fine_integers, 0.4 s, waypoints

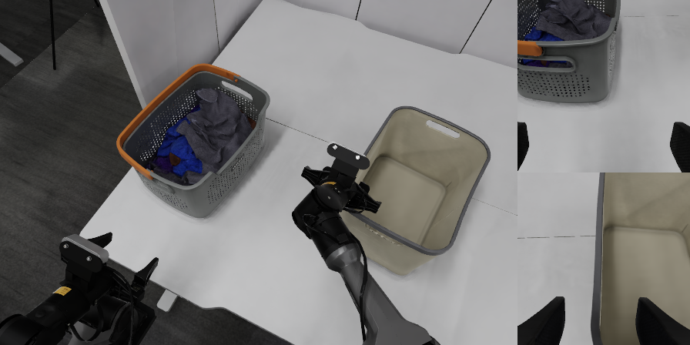R 449 -22 242, 75 -12 -65, -12 -99 5, 50. L 107 299 255, 86 0 -51, -2 -100 -3, 100. Camera 5 -28 942, 46 23 -86, 45 -89 0
44928,-2216,24176,27657,-1303,12640,4961,10697,29856,25537,-27213,512,-15427,9960

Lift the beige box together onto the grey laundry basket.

46046,-2216,22676,27723,-1294,12493,4758,10698,29855,25538,-27214,512,-15427,9960
